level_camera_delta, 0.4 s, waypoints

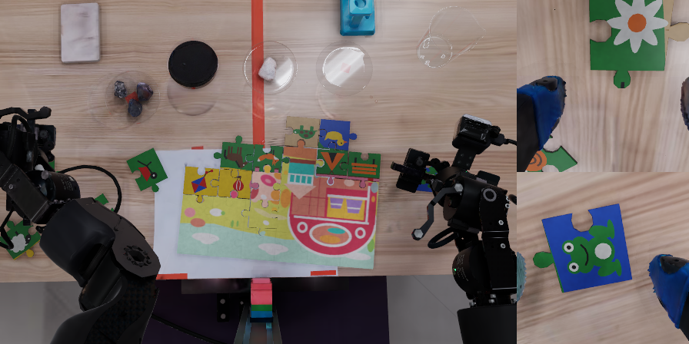R 279 807 92, 10 95 31, 95 -1 -31, 64. L -342 810 90, -20 98 0, 0 0 100, 58. Camera 848, 0 99 11, 100 0 0

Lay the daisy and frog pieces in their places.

R498531507499503500501 L501527506500500500501
